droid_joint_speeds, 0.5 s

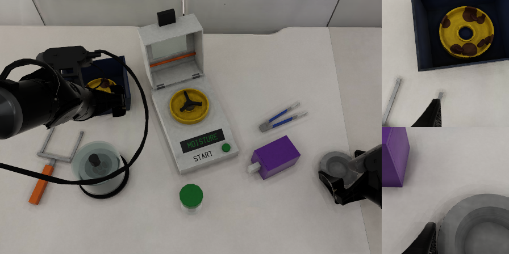R joints -36 127 -20 -52 -62 -16, 297 -305 17, 70 38 -61, 48 -88 1, 90. L joints -22 95 -50 34 24 -56, 368 205 140, 51 5 -86, 11 -99 1, 96. Camera 3 7 713, 49 1 -87, 1 -100 0

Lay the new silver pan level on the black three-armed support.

[0.01, -0.02, -0.01, 0.00, 0.03, 0.03, 0.16, 0.00, 0.00, 0.00, 0.00, 0.00, 0.00, 0.03]
